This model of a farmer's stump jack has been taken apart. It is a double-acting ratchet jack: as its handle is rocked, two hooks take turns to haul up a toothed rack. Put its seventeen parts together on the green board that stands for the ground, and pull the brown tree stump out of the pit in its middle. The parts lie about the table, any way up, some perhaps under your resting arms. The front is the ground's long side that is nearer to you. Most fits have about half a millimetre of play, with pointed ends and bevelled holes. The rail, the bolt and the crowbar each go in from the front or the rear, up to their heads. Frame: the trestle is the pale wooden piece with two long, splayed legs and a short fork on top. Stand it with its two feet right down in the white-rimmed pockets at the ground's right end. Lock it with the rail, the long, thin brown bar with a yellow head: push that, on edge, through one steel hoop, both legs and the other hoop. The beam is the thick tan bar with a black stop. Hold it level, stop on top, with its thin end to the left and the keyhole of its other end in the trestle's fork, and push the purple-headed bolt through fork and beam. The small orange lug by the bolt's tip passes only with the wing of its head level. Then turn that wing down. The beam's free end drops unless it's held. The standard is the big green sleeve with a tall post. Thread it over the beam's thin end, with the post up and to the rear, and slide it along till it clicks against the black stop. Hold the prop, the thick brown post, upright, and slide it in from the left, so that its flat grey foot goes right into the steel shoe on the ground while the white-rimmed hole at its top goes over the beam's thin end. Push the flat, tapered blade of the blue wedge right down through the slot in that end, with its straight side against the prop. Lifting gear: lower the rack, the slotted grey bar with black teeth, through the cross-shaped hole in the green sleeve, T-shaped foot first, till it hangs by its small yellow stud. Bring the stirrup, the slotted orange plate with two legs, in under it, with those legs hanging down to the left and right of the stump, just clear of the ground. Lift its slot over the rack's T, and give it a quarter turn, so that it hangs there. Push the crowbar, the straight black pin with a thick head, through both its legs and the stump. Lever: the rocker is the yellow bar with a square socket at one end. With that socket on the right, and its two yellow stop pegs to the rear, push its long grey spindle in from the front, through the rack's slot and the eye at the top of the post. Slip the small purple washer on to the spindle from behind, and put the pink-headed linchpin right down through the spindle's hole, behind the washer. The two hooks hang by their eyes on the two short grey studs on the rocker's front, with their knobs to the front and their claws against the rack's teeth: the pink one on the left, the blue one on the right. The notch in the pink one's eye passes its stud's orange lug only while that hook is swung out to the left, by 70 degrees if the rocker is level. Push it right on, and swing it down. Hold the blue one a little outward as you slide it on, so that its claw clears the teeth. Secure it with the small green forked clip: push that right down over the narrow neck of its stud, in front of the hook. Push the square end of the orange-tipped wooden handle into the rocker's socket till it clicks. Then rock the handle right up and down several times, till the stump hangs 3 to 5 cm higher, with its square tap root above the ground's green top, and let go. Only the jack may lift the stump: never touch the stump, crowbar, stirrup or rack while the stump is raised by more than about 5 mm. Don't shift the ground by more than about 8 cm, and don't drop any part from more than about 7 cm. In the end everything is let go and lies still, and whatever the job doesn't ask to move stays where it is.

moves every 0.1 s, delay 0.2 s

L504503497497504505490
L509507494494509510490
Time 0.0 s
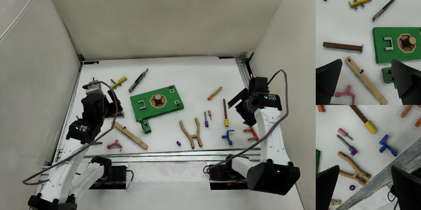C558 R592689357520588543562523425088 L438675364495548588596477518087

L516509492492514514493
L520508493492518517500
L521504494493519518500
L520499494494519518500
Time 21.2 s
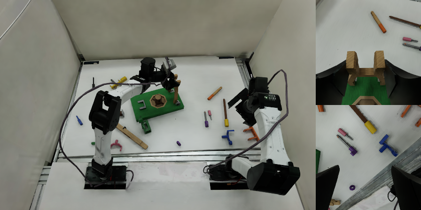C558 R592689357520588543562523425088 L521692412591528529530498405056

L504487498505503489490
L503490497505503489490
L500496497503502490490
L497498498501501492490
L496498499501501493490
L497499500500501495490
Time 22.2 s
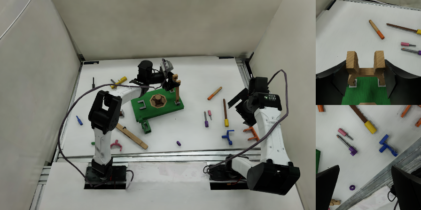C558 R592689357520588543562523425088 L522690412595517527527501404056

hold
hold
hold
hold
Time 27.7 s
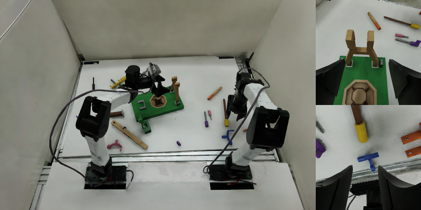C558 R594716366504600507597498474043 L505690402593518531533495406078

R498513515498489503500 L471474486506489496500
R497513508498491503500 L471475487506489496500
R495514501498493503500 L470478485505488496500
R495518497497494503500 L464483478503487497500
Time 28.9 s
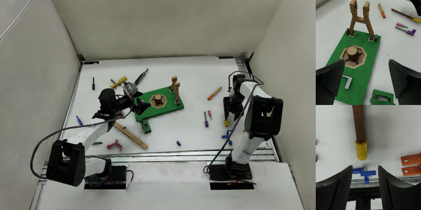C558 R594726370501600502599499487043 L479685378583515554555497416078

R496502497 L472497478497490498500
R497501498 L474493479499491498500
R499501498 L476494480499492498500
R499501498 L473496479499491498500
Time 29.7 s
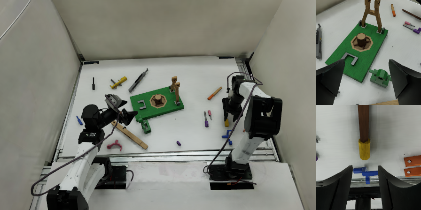C558 R593727369499600501599501489043 L462681364572511568569499428078

L489496492500496498500
L490494494501496498500
L491495495501497498500
L492495495501497498500
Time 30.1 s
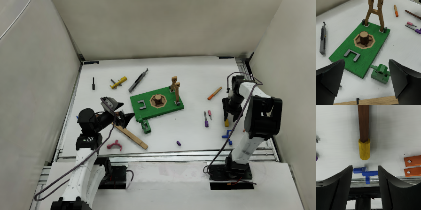C558 R593727369499600501599501489043 L459681362569511571572499430078

L491494495501497498500
L493493495501497498500
L496494496
L498496497
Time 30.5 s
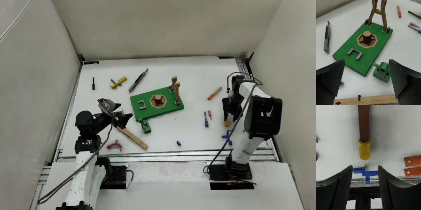C558 R593727369499600501599501489043 L456681361567510574574500433078

L499497499
L499497499
L499496499
L499496499
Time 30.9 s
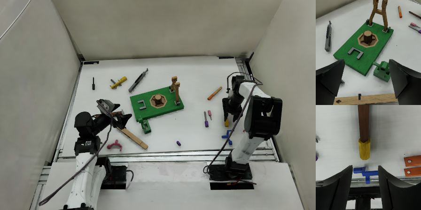C558 R593727369499600501599501489043 L456681361567510574574499433078

L499496499
L500496500
L500497500
L500498500
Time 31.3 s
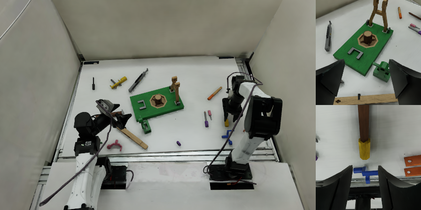C558 R593727369499600501599501489043 L456680360566509574575498433078

L500498500
L500498500
L500498501
L500498501
L500498500
L500498500
hold
L500498501
R500508502501500499500 L500498501
R500515504503500499500
R500516505503500499500
R501516506504500499500
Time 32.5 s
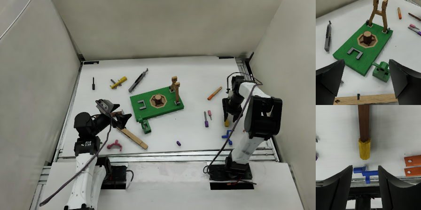C558 R592728368499600500599501489043 L456680360566509574575498434078

R501513507504501499500
R501512505504501499500
R501511504503501499500
R501509505503501499500
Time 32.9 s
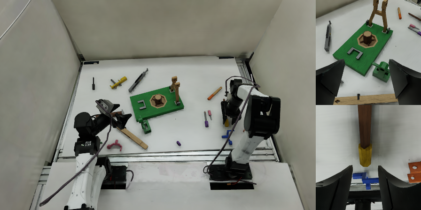C558 R592733367499600500599501489043 L456680360566509574575498434078

R501508505
R501508504502501500500
R501508502
R501506503
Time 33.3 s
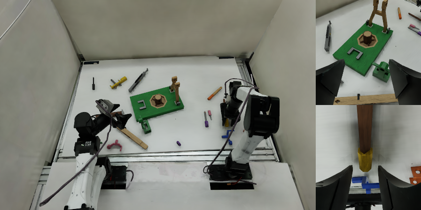C558 R592735366499600499599501489043 L456680360566509574575498434078

R502503504
R502501506
R502500507
R502500506
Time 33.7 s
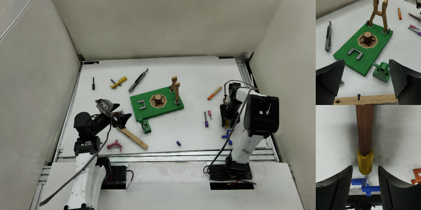C558 R592737365499600499599501489043 L456680360566509574575498433078

R502500506
R502500505
R502500504
R501500503
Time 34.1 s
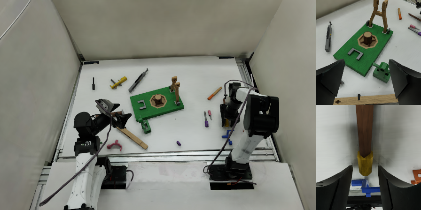C558 R592737366499600500599501489043 L456680360566509574575498433078

R501499502
hold
hold
hold
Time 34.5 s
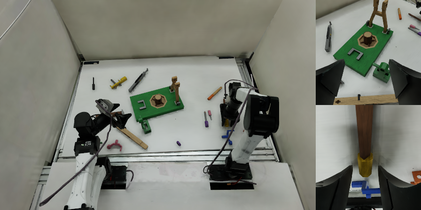C558 R592737367499600501599501489043 L456680360566509574575498433078

R500499500500500500460
R500500500500500500460
R500500500500500500471
R500500500500500500482
R499499497498500500482
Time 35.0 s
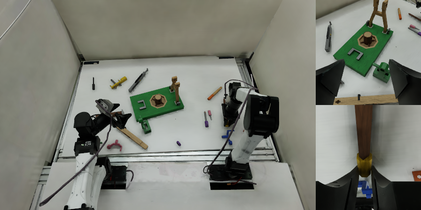C558 R592737367499600501599501489019 L456680360566509574575498433078

R499498493496500500482
R496489492496499502490
R494479491496498504490
R487468495498495509490
R481459498501492514490
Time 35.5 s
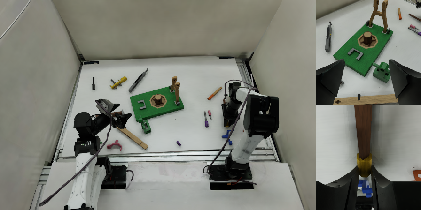C558 R592736365499600498599501489019 L456680360566509574575498433078

R474458497503489519490
R469459493503487523490
R465464488502486525490
R462467485501485527490
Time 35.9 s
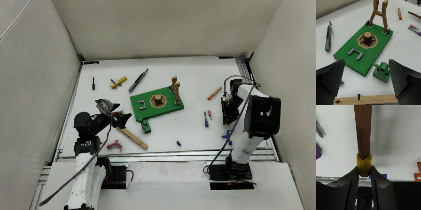C558 R586728365486599498599514494019 L456680360566509574575498433078

R459469484502486527490
R458468485504486528490
R453470487505487528490
R449474487506487529490
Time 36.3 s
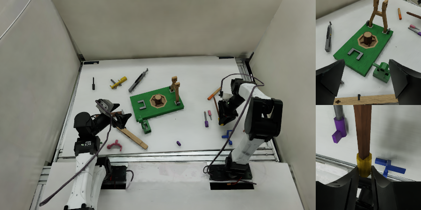C558 R577722361464593494593536504019 L456680360566509574575498433078

R444483486505489527490
R442492484504490525490
R450496487503493521490
R452502491504494517490
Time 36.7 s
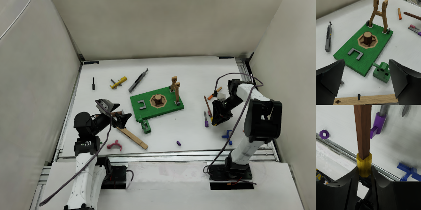C558 R564719357445583491582555513019 L456680360566509574575498433078

R454506494504496515490
R453511492502496513490
R463507495502497511490
R468507495501498509490
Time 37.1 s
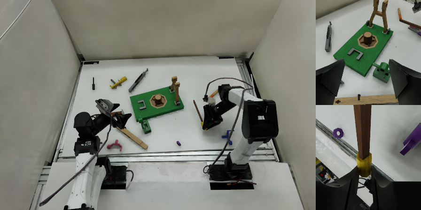C558 R551722353437577487575564518019 L456680360566509574575498433078

R474508493499498508490
R475510489497498507490
R477509488496497506490
R480507489497498506490
